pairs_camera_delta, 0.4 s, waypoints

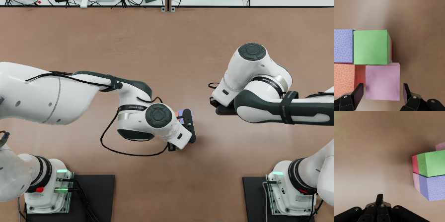R 226 -9 894, 0 43 90, -100 1 -1, 0. L 22 108 916, 13 28 95, 14 94 -30, 69. Camera 1022, 0 -36 -93

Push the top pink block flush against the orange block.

R: position x=-82 y=-14 z=+12 rotation rx=-9.2 ry=-0.2 rz=-3.7 | L: position x=+10 y=+6 z=-5 rotation rx=+15.1 ry=-10.6 rz=+1.8 grip=-1
